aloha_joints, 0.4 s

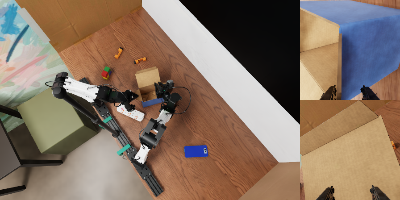R joints 23 117 66 41 -62 22, 392 78 191, 9 99 -10, 85 -13 -52, 30. L joints -48 49 28 -22 -25 70, 230 103 153, 76 -21 -62, -59 19 -78, 19. Camera 56 -272 1349, 19 24 -95, 81 -59 1
[-0.833, 0.856, 0.489, -0.376, -0.428, 1.218, 0.20, 0.404, 2.035, 1.146, 0.715, -1.075, 0.392, 0.31]

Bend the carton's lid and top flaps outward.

[-0.890, 0.781, 0.538, -0.491, -0.491, 1.159, 0.21, 0.387, 1.984, 1.114, 0.707, -1.113, 0.369, 0.31]
